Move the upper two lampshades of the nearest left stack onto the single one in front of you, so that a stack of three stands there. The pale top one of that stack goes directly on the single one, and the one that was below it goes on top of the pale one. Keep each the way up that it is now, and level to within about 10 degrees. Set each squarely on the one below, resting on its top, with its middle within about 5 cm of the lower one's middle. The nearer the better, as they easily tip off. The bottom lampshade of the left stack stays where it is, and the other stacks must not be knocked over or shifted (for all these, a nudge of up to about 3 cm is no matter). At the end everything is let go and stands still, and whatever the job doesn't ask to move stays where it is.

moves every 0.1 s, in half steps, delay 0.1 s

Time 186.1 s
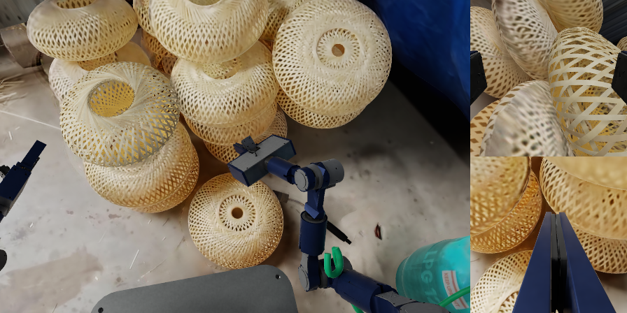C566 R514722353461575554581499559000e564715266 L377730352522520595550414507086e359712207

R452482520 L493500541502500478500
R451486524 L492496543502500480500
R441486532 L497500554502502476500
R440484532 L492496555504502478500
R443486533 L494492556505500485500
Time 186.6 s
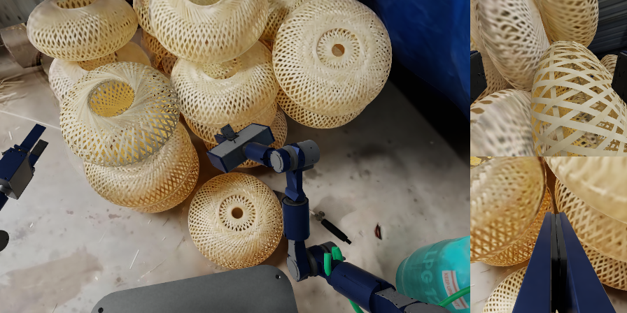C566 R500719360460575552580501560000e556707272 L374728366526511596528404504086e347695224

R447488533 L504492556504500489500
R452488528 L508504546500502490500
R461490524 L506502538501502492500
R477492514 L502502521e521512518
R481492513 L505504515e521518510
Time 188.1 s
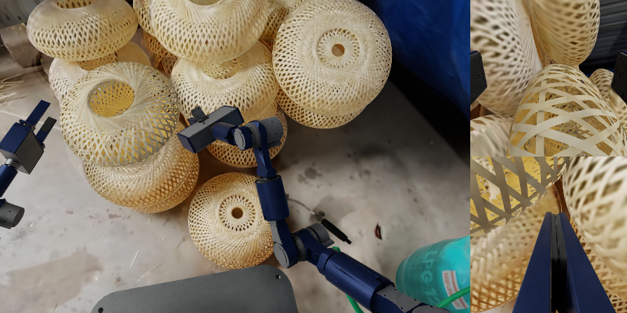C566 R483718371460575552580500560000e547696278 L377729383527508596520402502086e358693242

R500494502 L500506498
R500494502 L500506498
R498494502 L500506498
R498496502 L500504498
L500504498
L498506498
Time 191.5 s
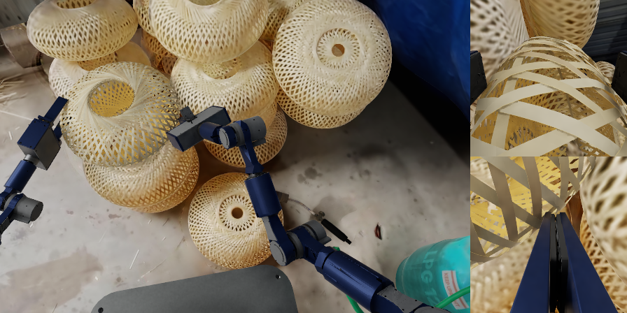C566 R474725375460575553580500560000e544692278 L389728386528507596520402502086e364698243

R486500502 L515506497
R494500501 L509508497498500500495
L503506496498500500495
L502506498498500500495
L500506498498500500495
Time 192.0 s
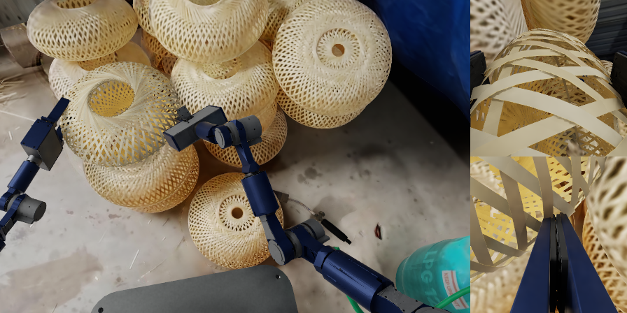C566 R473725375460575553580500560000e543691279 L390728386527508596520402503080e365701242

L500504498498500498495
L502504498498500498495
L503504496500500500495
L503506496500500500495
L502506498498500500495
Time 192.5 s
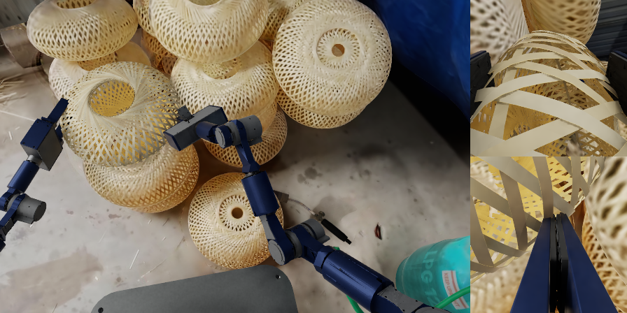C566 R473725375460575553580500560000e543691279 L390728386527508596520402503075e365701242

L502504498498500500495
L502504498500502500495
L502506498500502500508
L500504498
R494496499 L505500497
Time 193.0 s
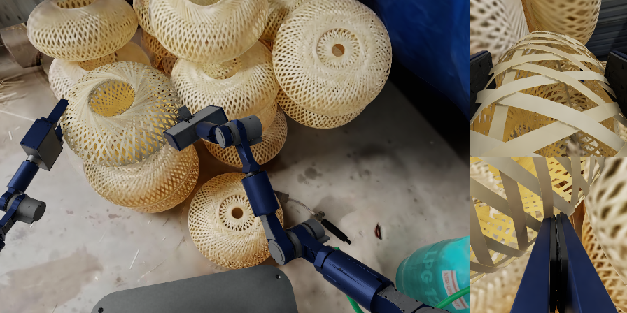C566 R473725375461575553580500560000e543690279 L390728386527508596520402503074e365700242

R488492500 L507498495
R486482500 L499488494
R484472497 L493478495
R481462495 L489468494
R479456494 L485462493
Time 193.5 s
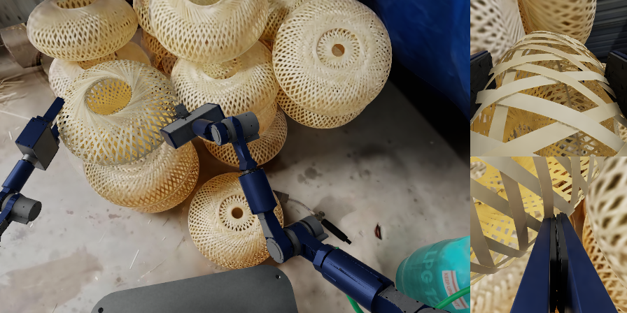C566 R471720375462576553581500559000e541687280 L387724385526509596520402504074e363700240

R484472497 L491478494
R494492499
L507504497
R496498499 L506504499
L504504499
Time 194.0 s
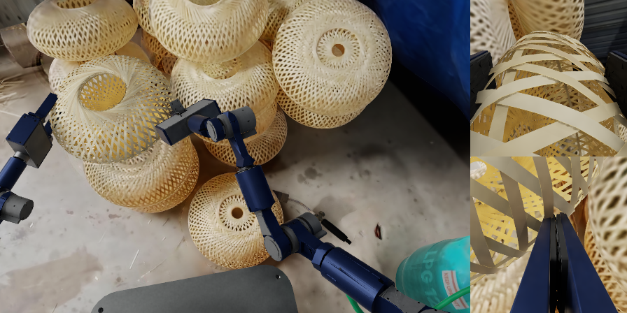C566 R469717375461575553581500559000e540685280 L386720385526509596520402503073e360699239

L505504497
L505504497
L506502499
R509494473 L517496475498508500500
R520488447 L525488448496516499500
R525486441501496504500 L529490438496520501500
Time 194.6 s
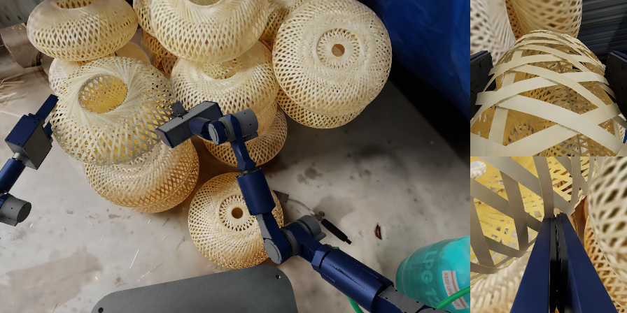C566 R471716371462575553581499559000e540688278 L388719381530509595520402503073e357697237

R526492444501492504500 L533492437496524501500
R528496446502494502500 L531490438496524501500
R530496446502492502500 L533488437496526501500
R534496447501490504500 L537490440494528501500
R527496460501494504500 L528492454496524501500
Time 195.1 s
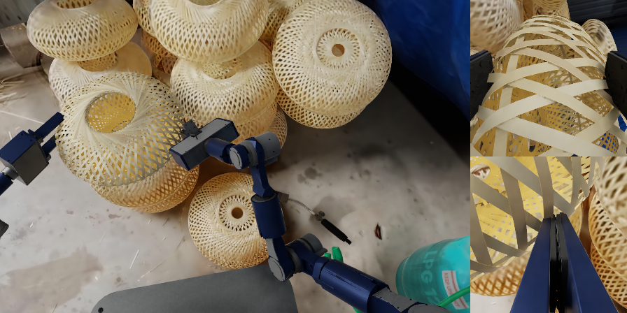C566 R480713355456573552577501564000e546701270 L397716363552515584522403503073e342681232

R529502460500494502500 L533492453495524503500e485470495
R538502456500490502500 L542492444493528503500e487478494
R530502467502492502500 L534498455494522499500
R534506469501492504500 L538498456494524501500
R543508463501490504500 L549500450492528501500
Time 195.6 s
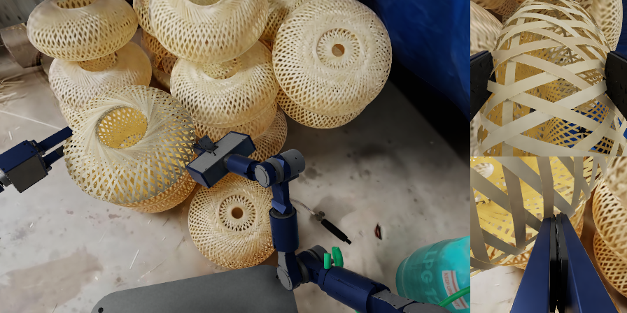C566 R489714346450572549572503569000e553710265 L406714352569520570525403503073e338672232

R536506470502494502500 L542500457494522501500
R537508472500494502500 L544504459494520501500
R546512470499490504500 L555506453494522501500
R550514468501490504500 L557506451492524501500
R554518471502490502500 L559508452494520501500
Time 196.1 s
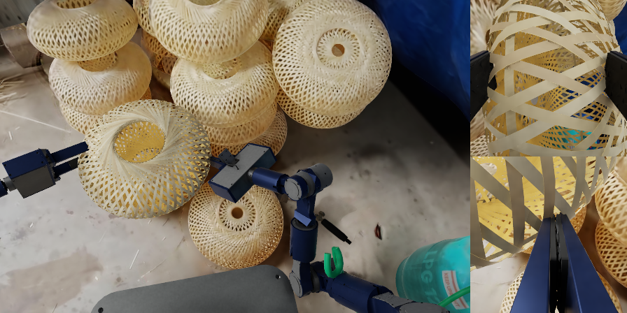C566 R501716337444570545566504575000e562717261 L419715341581525553528404502073e339671233

R554516473502492502500 L561508454494516501500
R553518475499492504500 L561510454492516501500
R531512483500494502500 L538508470496510499500
R535514484500496502500 L540508470498502500500
R546518480502494502500 L555514463498496502500e499536473
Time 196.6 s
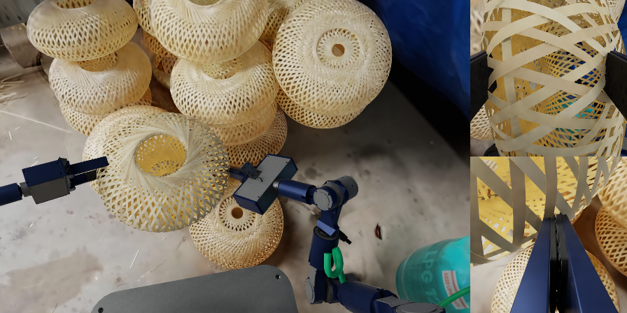C566 R514720332440568542562505578000e573723256 L431716333585528545531405501073e340674234

R554520479502494502500 L560516458e501542472
R535514484 L540512470498498500500
R535516486500496502500 L541514473496496499500
R547520484500494502500 L556518469498496500500
R558524484500494502500 L565522463498496500500
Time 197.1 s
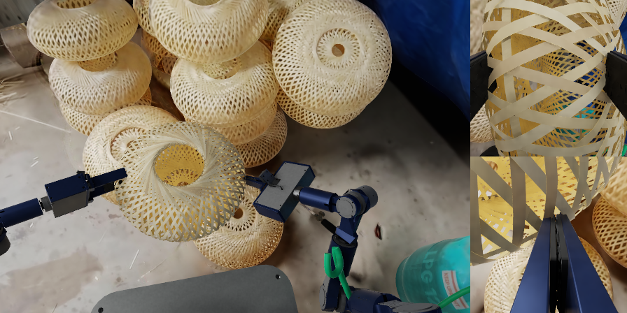C566 R526725328438567540559506581000e582726250 L444720326582529549532405502073e340680230

R534516490 L541514475
R534516492500496502500 L540518479
R549522488500494502500 L557524476496498499500
R559528488 L568528471496496497500
R534518492500496500500 L542518479
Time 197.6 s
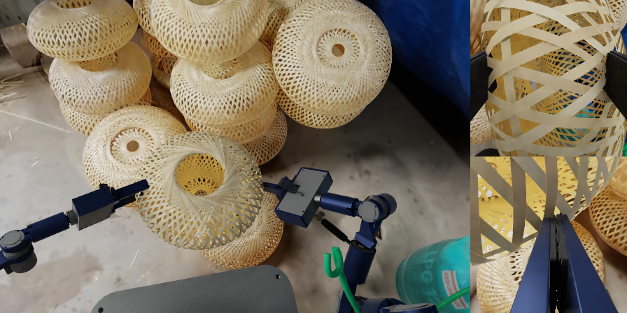C566 R540731326436566538556507583000e592728245 L458725320581529551533405503073e345688230

R534520492 L542522481498498498500
R548528492500496500500 L556530481
R554534491 L565534477496498499500
R534520494 L542522483
R531526495 L541528487
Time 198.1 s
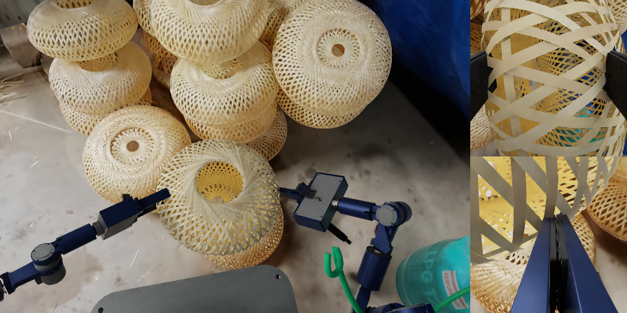C566 R551738324435567537554507584000e600729239 L469732317579529553532405505073e353699230

R541540495 L550540491
R550546493 L557546490
R529528495 L538528490
R522534500 L531534495
R524546504 L533548500
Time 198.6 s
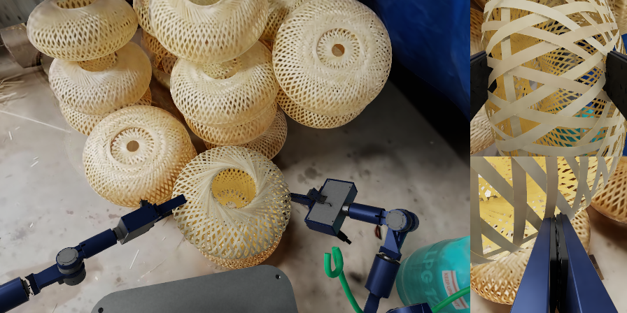C566 R561747325435566537554506584000e604729234 L479741318579530554533406504073e362707230

R524544502 L533546496
R520536502e516496491 L529538497
R510522500e515498495 L521524496
R504518499 L513518494
R504520499 L511520494
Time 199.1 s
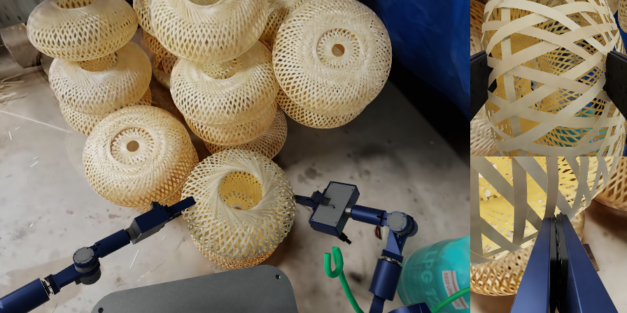C566 R566756326435567537554506584000e606729231 L484750318579530553533406504073e371714228

R504518499 L511520494
R502514500 L511516494
R500510500 L509514494
R500508498 L507512493
R500510498 L507510493
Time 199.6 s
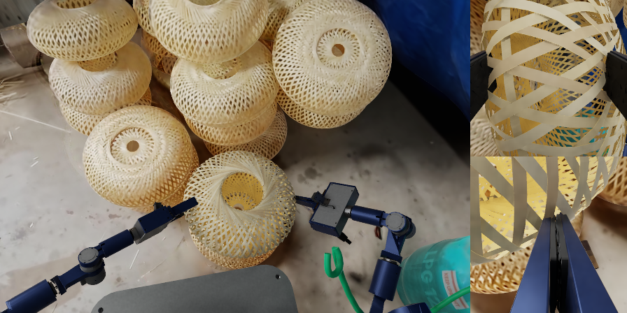C566 R568760326435567537554506584000e606729230 L486754319579530553532405505073e374716227

R500510498 L509510494
R498508498 L509510494
R498506498 L507508495
L505504493
L505502493
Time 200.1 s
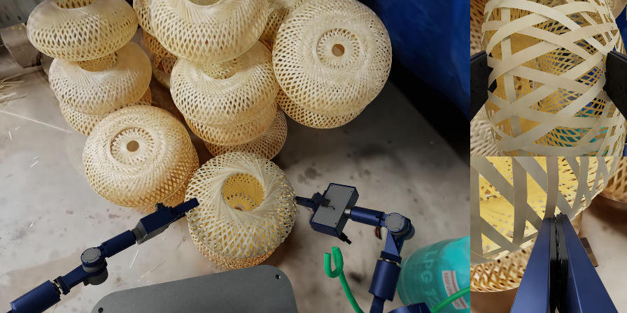C566 R568762326435567537554506584000e606729230 L487756319579530553532406505073e376718226

R496498497 L503500492
R496498497 L503500492
R496500497 L505502493
R496500497 L505502495
R496500497 L503500492
R496500497 L503500492
R496498497 L505502493
R496498497 L505502493
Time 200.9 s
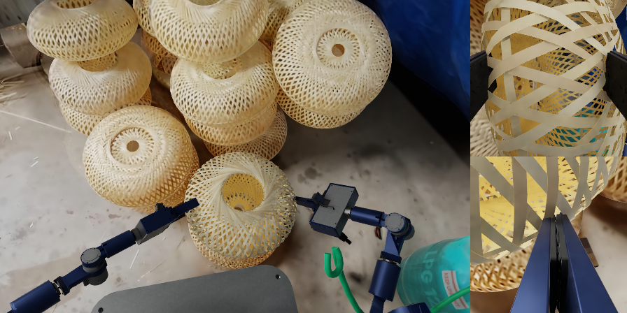C566 R568762326435567537554506584000e606729229 L487756319579530553532406505073e376718225

R499512492504498503500 L506508487502502500500
R500522486506498503500 L509516481506502501500
R500526486505498505500 L509522481
R499526492 L509524485502500500500
R497518493 L508518489
R497512495 L506512491
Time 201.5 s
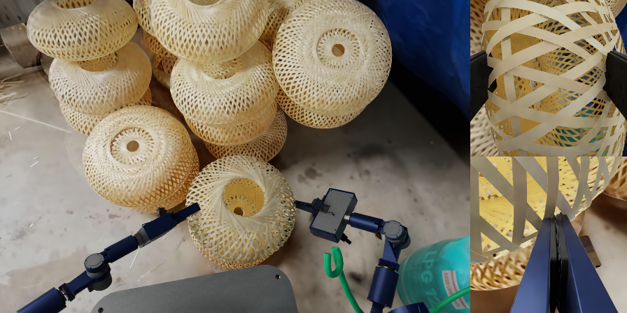C566 R569768324434564539553504585000e606729226 L488761316579529555534406501073e378721222

R510506500 L490508490495502503514
R524500502 L476504488490502508514
R534488514 L455504488495502507500
R543478524 L441502490
R516462533 L435506487500498500500
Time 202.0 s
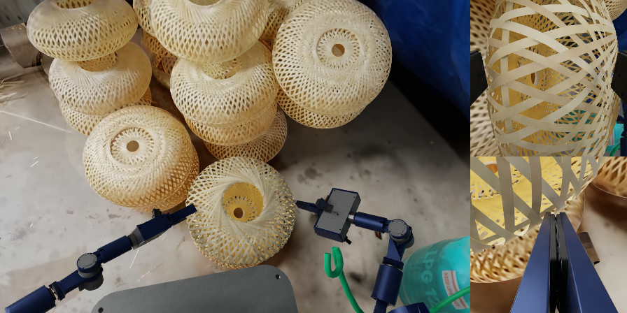C566 R574766326432563538551504586000e608728229 L480760314579533552537407503086e372717222

R487452538500502498500 L432508484
R477448539 L432510484498496500500
R488470524 L459508489
R480472523500504498500 L461510489500494498500
R467460529498506498500 L441508488502490498500
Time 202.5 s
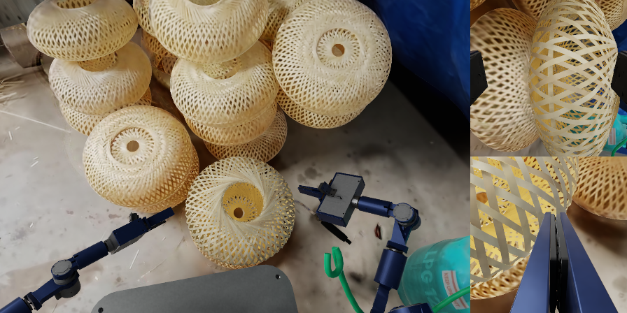C566 R571756334434564539554505584000e609727238 L466760312577531555536407502086e365716212

R462452534500504498500 L434512484502488498500
R476472522 L459510489500492498500
R472476521498504498500 L461510489500492498500
R458470529496508497500 L442506494504486499500
R451460536501508496500e483494538 L432510492503484496500
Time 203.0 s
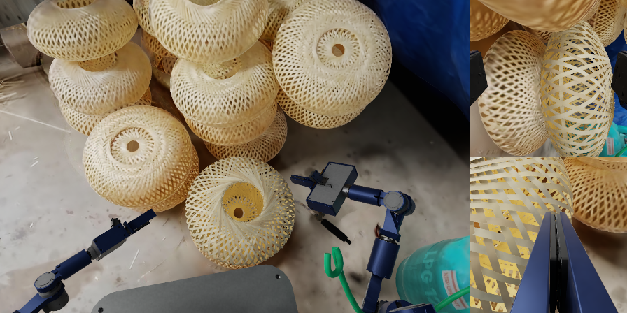C566 R562747341436565541557505582000e605726245 L451762311572529563535406503086e365718200

R470476521e494494521 L459510493500490498500
R466484518498504498500 L462506497502490498500
R450482528496508497500 L442504504505484497500
R443478533499508496500 L434506505503482494500
R466486518 L462506499501490496500
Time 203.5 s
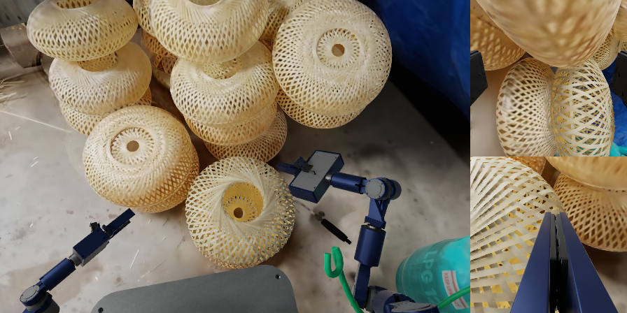C566 R549741349441568544563504578000e598725253 L434763312562524575532405504086e370721188

R460492517500506498500 L460504505502488498500
R445498525498510498500 L443500514505482497500
R434496527499510496500 L436502517505480497500
R458496517498506498500 L464502510502488498500
R461500513498504498500 L465500512503488496500
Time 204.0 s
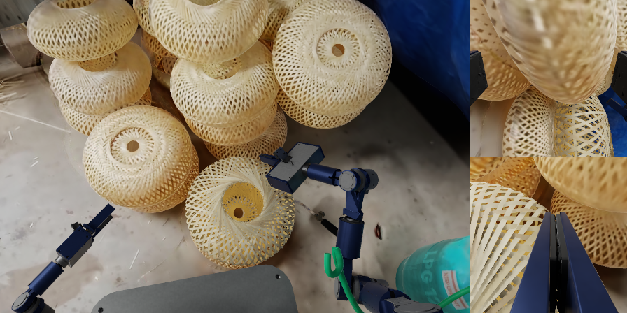C566 R536739354446570547568503574000e588724258 L421763316552520583530405505086e376723183

R444506519499508496500 L445498523505484497500
R433504521499508496500 L441498526505482497500
R459502513 L465498516503488496500
R459504511500506498500 L468498521503490496500
R443512514498508498500 L452498532505484497500
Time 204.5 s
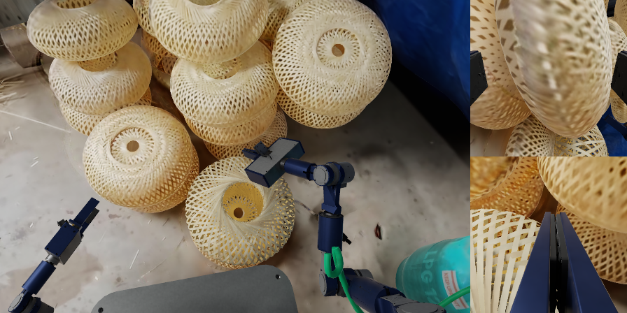C566 R524741358452572550573502568000e578721261 L409762321541515590527404504086e382725184

R432512514498508498500 L445494537507482497500
R460508509498506498500 L468498523502490498500
R462514510498504498500 L475500528502492498500
R450526518499506496500 L464504544505488497500
R440530518498506498500 L458502552505486497500
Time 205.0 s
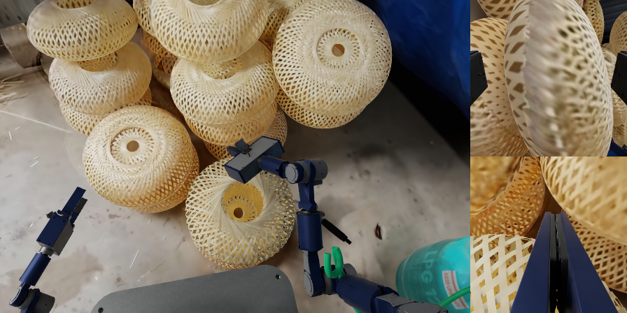C566 R509745362456574551577501564000e568719262 L397762331529511595525403504086e387727190

R463518512 L476502532502492498500
R467522514500502498500 L482504535500494498500
R464532522498504498500 L478508547500494498500
R464532518 L480506545502496498500
R471522517 L483502538502496498500
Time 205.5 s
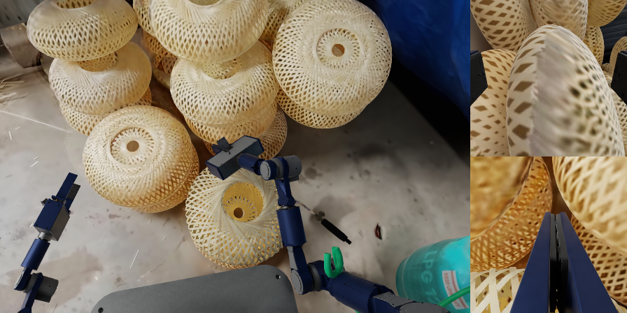C566 R499752366459575552579501562000e560715263 L390763342523509597523403503086e390728202

R482514511 L490500525
R488512510 L495504517
R488514510 L495506517
R488514508 L495504517
R491510506 L496504513
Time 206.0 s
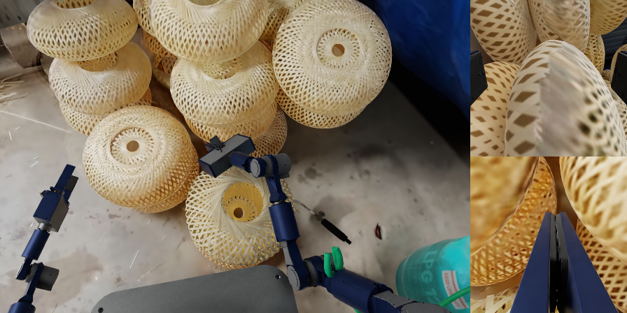C566 R495756369459575552579501562000e558713265 L388764348522508597523403503086e390727209

R493508507 L496504510
R495508505 L499504508
R495506505 L499504508
R495506505 L499504508
R495506503 L497504508
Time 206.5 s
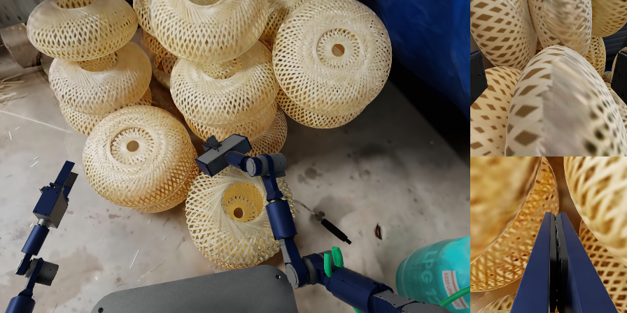C566 R492758370458575551579501562000e557712267 L387764351522508597523403503086e389726213

R498506502 L499504506
L500502500
hold
L500504498
hold
hold
L502504498
L502504498
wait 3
R493512507500502498500 L513502508
R484524511 L525502519
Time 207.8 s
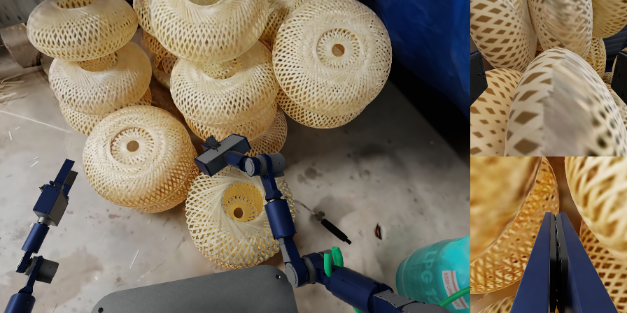C566 R492760371459575552579500561000e556711268 L387765352521508597523403503086e390725216

R476528512 L536502525
R472530511 L538502525
R473520505 L535500518
R474510499 L529498511
R478502500 L523500508
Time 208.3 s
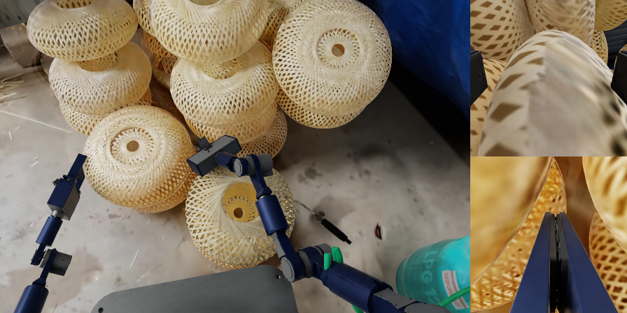C566 R485766373460575552579500561000e553707270 L396765357522508597522403503086e395725220

R482500497 L517500505
R486500498 L516500503
R486500498 L514500502
R490500496 L508500501502500500495
R496500499 L504500501502500500495
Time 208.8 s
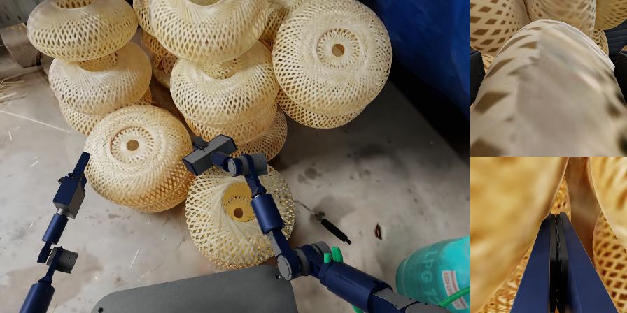C566 R483766374461575553580499560000e551705271 L398765359520508598522402503085e398725220

L504500501500500500495
L504500499500500502495
L504500499500500502495
L502500500500502502495
R492496497 L506496501502502500508
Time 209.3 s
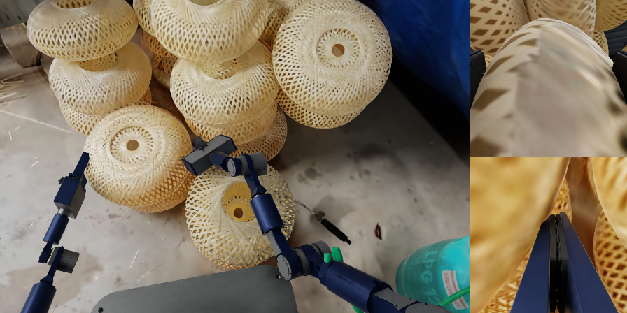C566 R483767374461575553580499560000e550705271 L398765359520508598522402504082e398725220

R490492496 L512490502
R492482497 L510482502
R494474497 L506474501
R494464497 L504464499
R494456497 L504456499
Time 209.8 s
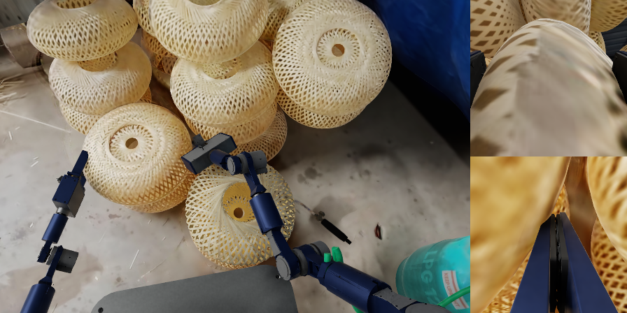C566 R483761374461575553580499560000e550705271 L398760359520508598521402504082e398726218

R494472499 L507476497
R494492499 L506494499
R494498497 L506500499
R496498497 L506498501
R496498497 L506498501
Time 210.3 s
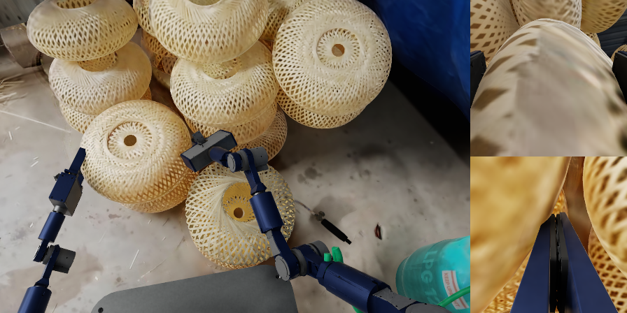C566 R483758374461576553580499560000e549704271 L398757359520508598521402504082e396726216

R494500497 L506498499
R494500497 L506498499
R494498497 L504498499
R494498497 L506496499
R496498497 L506496501
R496498497 L506498501
R494498497 L506498499
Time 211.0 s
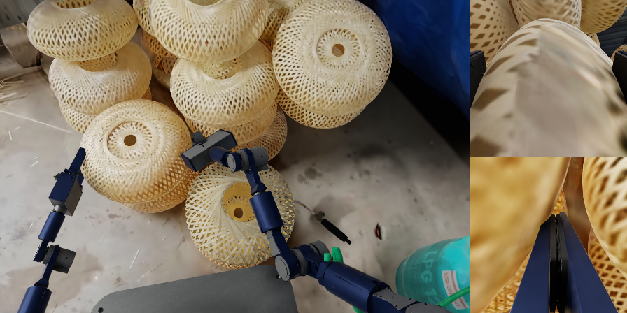C566 R483758374461575553580499560000e549704271 L398756359520508598521402504082e396726216

R494498499 L504498499
R494500499 L506498501
R494500497 L506498501
R496498497 L504498499
R494498497 L506498499
R494498497 L506498499
R496498497 L506498501
R494498497 L506498501
R494498497 L506498499
